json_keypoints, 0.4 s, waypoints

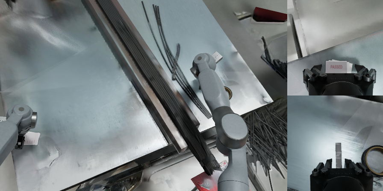R 752 -356 12, 24 -32 -92, -80 -60 0, 36. L 462 580 4, 0 40 -92, 100 0 0, 92. Camera 111 4 1197, 43 -1 -90, -3 -100 0
{"right": {"points": [723.1, -318.1, 121.9, 773.9, -339.2, 11.7, 729.3, -372.8, 11.6]}, "left": {"points": [462.2, 532.4, 114.7, 518.1, 580.1, 4.5, 406.1, 579.6, 4.4]}}

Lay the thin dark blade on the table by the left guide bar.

{"right": {"points": [720.6, -316.5, 121.5, 766.0, -340.8, 11.2, 732.8, -366.3, 11.1]}, "left": {"points": [462.0, 532.5, 112.3, 517.1, 580.3, 2.0, 406.0, 579.7, 2.1]}}
